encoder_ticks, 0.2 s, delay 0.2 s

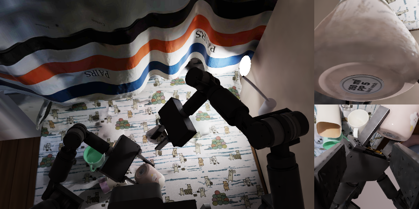R joints 36 96 105 58 -145 -79 -95, 339 -63 272, -29 63 -72, -96 -23 18, 41. L joints -119 -104 126 -99 -71 101 -130, 249 -5 175, -49 -74 -46, 84 -55 -1, 84. Camera -46 -44 1233, 49 -3 -87, -11 -99 -2
2452,3136,3247,2709,394,1149,962,41,695,867,3481,923,1236,3192,566,84

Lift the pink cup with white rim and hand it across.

2452,3136,3247,2709,394,1149,962,40,863,880,3225,912,1034,3081,754,43
